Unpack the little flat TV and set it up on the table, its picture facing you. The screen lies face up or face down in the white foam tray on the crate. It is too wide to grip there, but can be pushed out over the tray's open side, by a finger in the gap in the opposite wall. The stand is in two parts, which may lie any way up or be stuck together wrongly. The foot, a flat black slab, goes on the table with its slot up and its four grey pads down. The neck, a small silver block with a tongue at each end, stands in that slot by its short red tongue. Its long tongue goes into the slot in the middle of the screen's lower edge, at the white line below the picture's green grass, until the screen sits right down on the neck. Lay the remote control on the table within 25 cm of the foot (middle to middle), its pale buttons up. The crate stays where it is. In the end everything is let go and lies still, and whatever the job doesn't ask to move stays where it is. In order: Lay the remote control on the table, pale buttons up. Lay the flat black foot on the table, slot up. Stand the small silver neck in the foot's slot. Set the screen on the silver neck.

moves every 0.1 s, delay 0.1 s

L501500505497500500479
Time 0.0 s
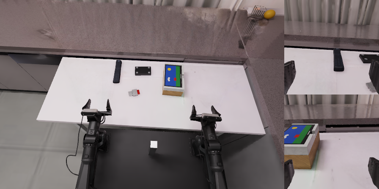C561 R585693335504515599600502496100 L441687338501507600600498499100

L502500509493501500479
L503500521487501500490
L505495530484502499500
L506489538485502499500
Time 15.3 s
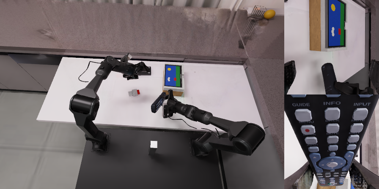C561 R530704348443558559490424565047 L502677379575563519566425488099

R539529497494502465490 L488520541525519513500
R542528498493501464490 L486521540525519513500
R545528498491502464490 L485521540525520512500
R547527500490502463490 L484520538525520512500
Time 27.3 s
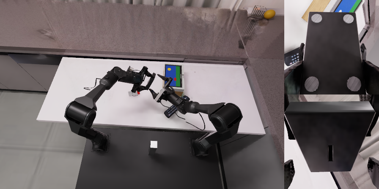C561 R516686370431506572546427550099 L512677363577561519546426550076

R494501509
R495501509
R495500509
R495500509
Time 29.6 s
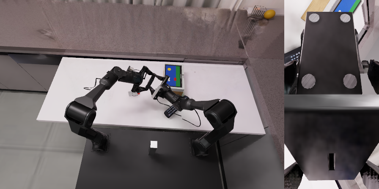C561 R513688375432509573545426551076 L512677364577560520545426550098

R500495500
R500495500
R499495500
R499495500 L491495497
R499496500 L483489495500499500500
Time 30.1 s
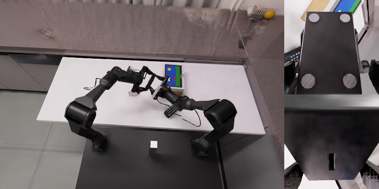C561 R513688375432509573545426551076 L512677364577560520545426550099

R499497500 L469478490500498500500
R500498500 L459472485500499501500
L457477485501498504500
L461484488503498506500
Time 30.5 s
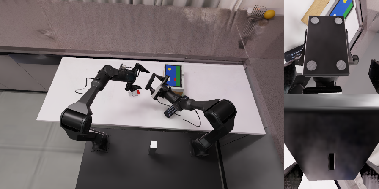C561 R513687375432508573546427550076 L501668362577559524543424549099

R499499500497501503490 L469496496506497510500
R499500500494501505490 L475506503508496513500
R499500500485504510490 L478519511513495519481
R499502499476506514490 L478528519518493524481
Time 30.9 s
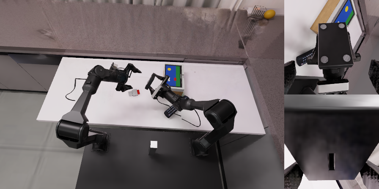C561 R512687375432508573549430553076 L491665359570565531550425544095

R499505498469508518490 L478536525523494528490
R500507498466509520490 L477540529526496530500
R500511497465509519490 L479539530528500529500
R500513496466509518490 L482537531530503528500
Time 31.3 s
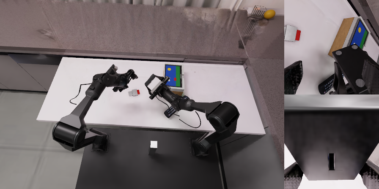C561 R511688374437518575566461565076 L485677364549573548569434530081

R500515495466509516490 L486535530532507526500
R500515494467509516490 L489534530533511524500
R499515493467510515490 L493534527532516522500
R499515492467511515490 L497534524531521521500
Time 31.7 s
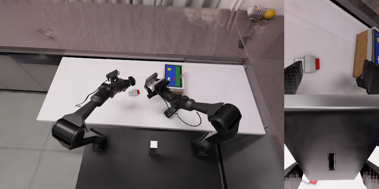C561 R511692372441533574578500563076 L480690370534567566585448508081

R499515491468511514490 L501531519529527520500
R499515491468511514490 L506530514526532517500
R499515490469512513490 L511528507523536513500
R499515490469512512490 L513527502520537510500
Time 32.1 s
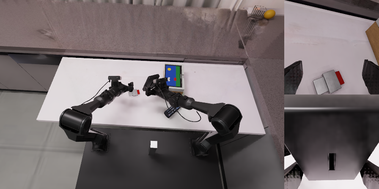C561 R510696370444547568583536544076 L476703376538556573592469476081

R499516489469513511490 L513525497517540508500
R499517488468514511490 L513524494516541507500
R499519487468514510490 L511522490514542505500
R499520486467515509490 L509518489513543503500
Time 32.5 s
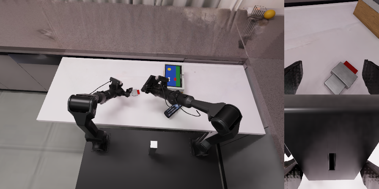C561 R509698368446558561579560514076 L475714377558552563579484441081

R499521486468514507490 L506514488511540502500
R500522485470513505490 L504514486510538502500
R501522485473512503490 L504511485507532501500
R502522485474512503490 L503509485506527500500
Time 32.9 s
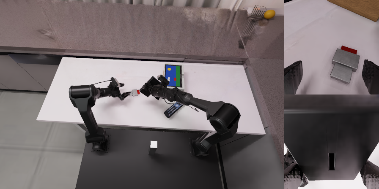C561 R507700365447568551569569479076 L473722377575551543552496415081

R501522484471514504490 L506503486503518498500
R501522483468515504490 L508498487502512496500
R501523480464518504490 L509495488501508495500
R502524479462520504490 L509494489501507495500
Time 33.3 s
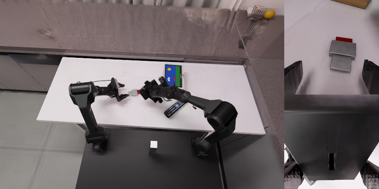C561 R506704363449575541555566448076 L472724376578553533539500408081

R502524477461521504490 L509494490500506495500
R502524475460522503490 L509494490500506494500
R502523474460521503490 L507495491500505495500
R502522472460520502490 L505496494500503496500
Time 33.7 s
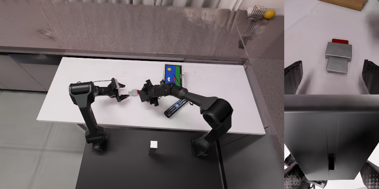C561 R504708360450582527530545416076 L473724375581551531536499407081

R503521473463518501490 L503498497
R503520473466515500490 L502500498
R504521476471510500490
R506522478475507499490
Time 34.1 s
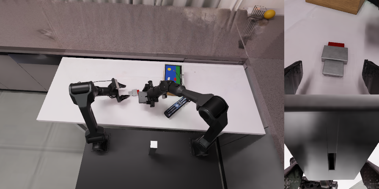C561 R503712358450585514505519402076 L474723374582548529534499406081

R507524482480503498490
R508526484483500498490
R509528486486497498490
R509529488489495498490
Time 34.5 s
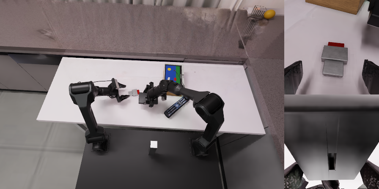C561 R504718359450586509496507400076 L474723374583548529534499406081

R509527488490495498490
R509526486490495499490
R508523484490494499490
R508521482490494499490
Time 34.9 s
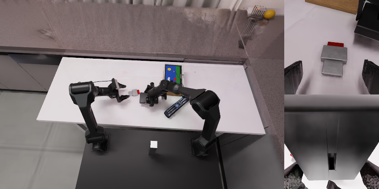C561 R505724363450586509495508400076 L474723373583548529534498406081

R507520478489494499490
R506518476489494499490
R505517474489494499490
R505516473489494499490
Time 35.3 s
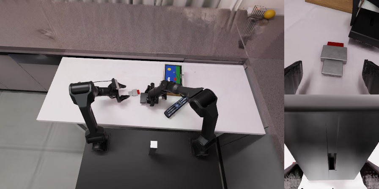C561 R506729365450586510495508400076 L474723373583548529534498406081

R504512473488494499490
R504509472488494499490
R504507472488494500490
R504506473489494500490
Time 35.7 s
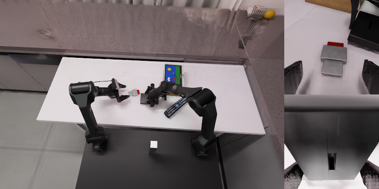C561 R506731365451586510495508400076 L474723373583548529534498406081

R504506472489494500490
R504506472489494500490
R503505474489495500490
R502502478491495500490
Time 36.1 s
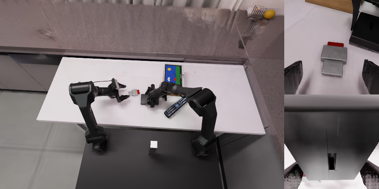C561 R507732364451587508496506400076 L474723373583548529534498406081

R501501482493496500490
R500500487495497500490
R500499492496498500490
R499499495
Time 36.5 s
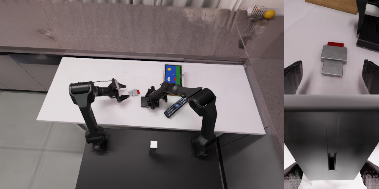C561 R507732360450587501499500400076 L474723374583548529534498406081

R499499498
hold
hold
hold
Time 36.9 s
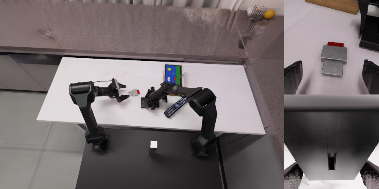C561 R507732358450587499499499400076 L474723374583548529534498406081

R499499501500500500524 L508504502500504501500
R500499501501500500524 L515508503500508502500
R503493501501500500520 L524513507500510503500
R506490499 L526514508500510504500
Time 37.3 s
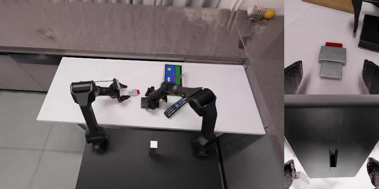C561 R507732359450587500499499400097 L477725374584548525530498405081

R508489499 L523514508500509504500
R510489499 L516511507500505504500
R510489498 L510508506501502503500
R510490498 L507506506501501503500
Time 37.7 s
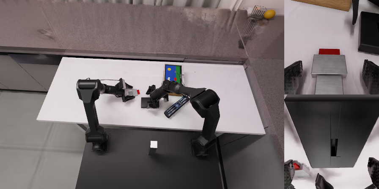C561 R509727359450586500499500400099 L485729375585550517521497402081

R508492498 L505504507502500503500
R507495499 L504502508502499502500
R507496499 L504502508
R506496499 L503502508502499502500
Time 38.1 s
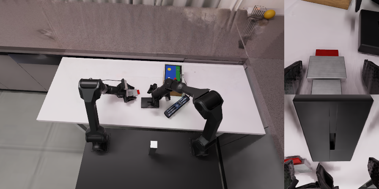C561 R511723359450586500499500400099 L487731375585551516521496402081

R506495500 L503501508503500502500
R505496500 L503501508503500502500
R504499500 L502499507503500502500
R502501500 L500499507503500502500
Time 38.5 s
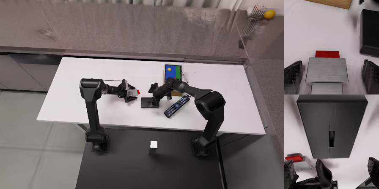C561 R512721359450587500499499400099 L488732375585550516521496402081

R501503500 L499498507503500503500
R501503500 L499498507503500503500
R501503500 L499498506502500502460
R501503500 L499498505502500502460
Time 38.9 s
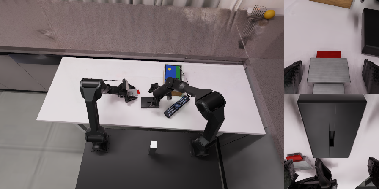C561 R512720359450587500499499400099 L488732376584551517521497402073

R501503500 L500497503501500501460
R501503500 L500498501501500501460
R501502500 L500498501501500501460
R501502500 L499499500501500500460
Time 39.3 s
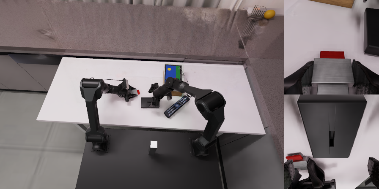C561 R512720359450587500499499400099 L488732377584552517521498402050

R501502500 L500499500
R501502500
R500502500
R500502500
R500502500
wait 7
R506490503503502499460 L499491500
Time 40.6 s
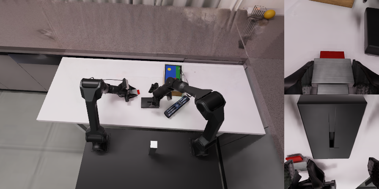C561 R512721359450587500499499400099 L488732377584552518521499402050

R513481508507504497460 L499482500
R526469518512505496460 L503476500503501502490
R536460528516504497460 L506476499506501505490
R549460537516500495460 L509484500512502511490
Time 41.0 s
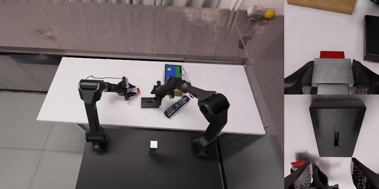C561 R518715362453588507496506400043 L489726378584551519521503402050

R558462541514496492465 L512493500517503515490
R566466542512497486481 L512498502521504518490
R570468541510499482500 L511499505523503519490
R572473540510503480500 L510499506523503519490
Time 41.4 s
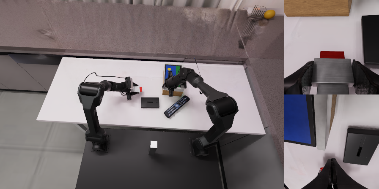C561 R537705374463591518498519402000 L493721377577558525512525404050

R574477540509506479500 L510499507522503520490
R573483540508507480500 L509500506521503520490
R571488540508507480500 L507500506520503520490
R554492530507504484500 L506500505519504521490
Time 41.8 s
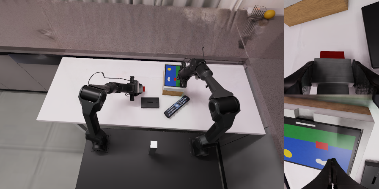C561 R561699387484595527497527404000 L498720377568564535498550413050

R537494522505502488500 L505500505519505522490
R520494513504500493500 L505499504519505524490
R511494509504500496500 L505499504519506525490
R507494507503499497500 L504497502518507526490
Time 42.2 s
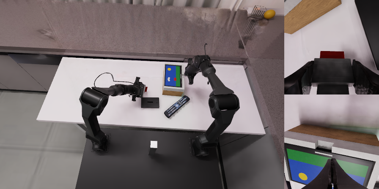C561 R571699392494596529496529404000 L502719376558569544477565427050

R506493506503499497500 L504496502518507527490
R505493506504499497500 L504493503517507528490
R505493506504499497500 L503491502517508529490
R504494506503499498500 L502489500516509529490
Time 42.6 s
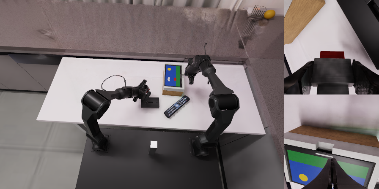C561 R572699392495596529497529404000 L506719374545574550451567445050

R503494505503499499500 L501488499515510531490
R501496504 L501488495512511532490
R501498502 L500489491509511532490
R500498501 L500490488507512532490
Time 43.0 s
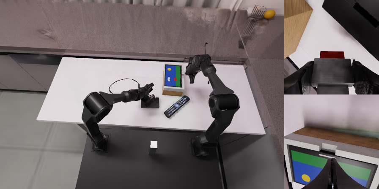C561 R573698393496595531498531405000 L510716370531577555426556464050

L499490486506513532490
L499490483504515532490
L497492480502516533490
L496495479501516533490
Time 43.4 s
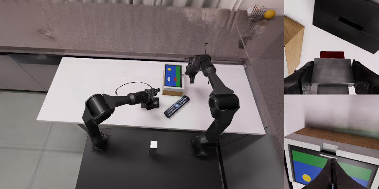C561 R573698393496595531498531405000 L513713363519582554408534481050

L494498480500515533490
L491505486500511527490
L488510492500507522490
L487515499501503516490
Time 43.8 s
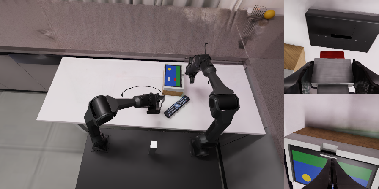C561 R573698393496595531498531405000 L516712355509586550401511499050

L487518504503500513490
L487512506503499511490
L486507507504499510490
L487503507504499509490
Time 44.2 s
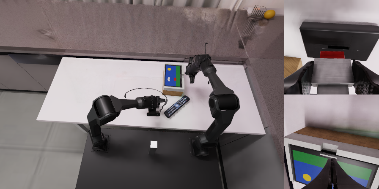C561 R573698393496595531498531405000 L516717354506588548400506501050

L487502507504499509490
L487501507504499509490
L487501507504500509490
L488500506504500508490
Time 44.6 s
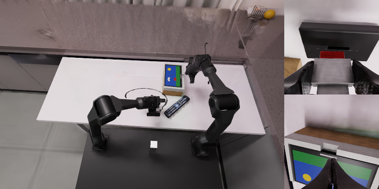C561 R573698393496595531498531405000 L516717354505587549400505501050

L490500505503499506490
L492500503502499504490
L495500501
L497500500
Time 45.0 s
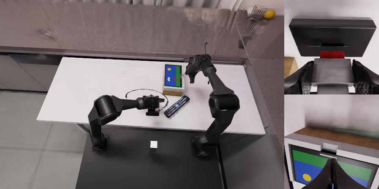C561 R573698393496595531498531405000 L514717356501586551400500501050

hold
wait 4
L501501500
L501503500
L501505500
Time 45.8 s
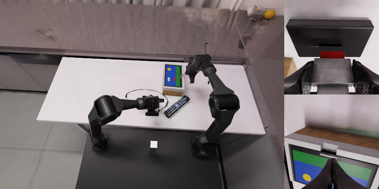C561 R573698393496595531498531405000 L513717356500586551400499501050

L502508500
L503509500
L504506500
L504503500
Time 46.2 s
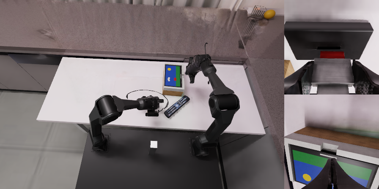C561 R573698393496595531498531405000 L513719356498586552400498500050

L504502500
L504502500
L504501500
L503501500
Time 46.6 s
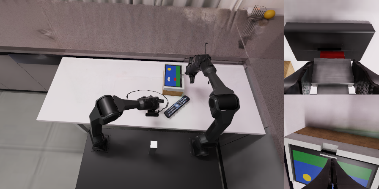C561 R573697393496595531498531405000 L513720356499586552400498501050

hold
hold
hold
hold
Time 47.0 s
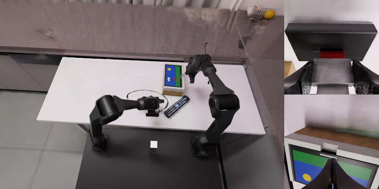C561 R573697393496595531498531405000 L514720356500586551400499501050

hold
L500502500
L501504500
L500505500
L500504500
L500503500
L500503500
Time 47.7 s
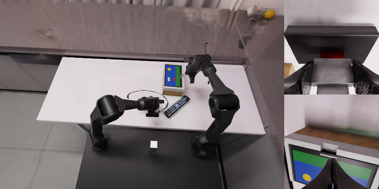C561 R573697393496595531498531405000 L514721356500586551400499501050

L500503500
L500502500
L499502499
L499502499
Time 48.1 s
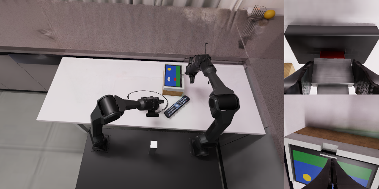C561 R573697393496595531498531405000 L514721356500586552400499501050

L499502498
L499502498
L499503496
L499504495
L499505493
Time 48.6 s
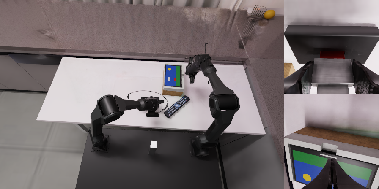C561 R573697393496595531498531405000 L514722356500585552400500501050

L499506492
L499506495
L499507498
L498507498
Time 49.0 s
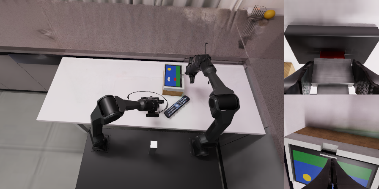C561 R573697393496595531498531405000 L514722356500585553400500501050

L498510499
L498511501
L499506502
L499504502
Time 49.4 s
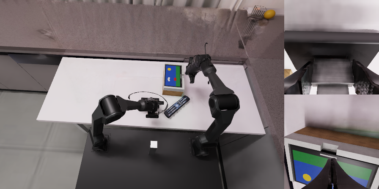C561 R573697393496595531498531405000 L514725355500586552400499502050

L499504502
L499504502
L499504502
L498504501
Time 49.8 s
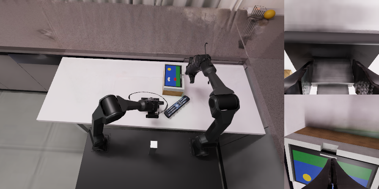C561 R573697393496595531498531405000 L514725355500586552400499502050

L498504501
L498504501
L498504501
L498504501
L498504501
R500504502 L499501500
R500509504 L501498499
R501518508 L501498499499499501540
R501527511 L501498500499499500540
R502531512 L501490498499499500536
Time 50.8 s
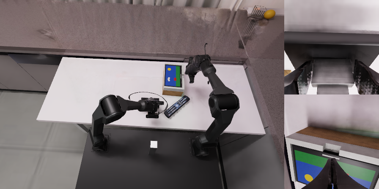C561 R573699395496594533498533406000 L514726355500586552400499501066

R502531511 L501481496500499500516
R502525508 L500467493
R501520506 L500455490
R501514503 L500461492
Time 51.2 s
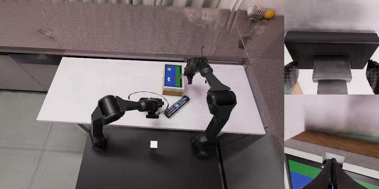C561 R573707398496595532498532405000 L514722353499586551400498501091

R501514503 L498466496500496496500
R501515503 L496468499499494493500
R501513502 L496471505498490488500
R501509500 L496475511498488484500
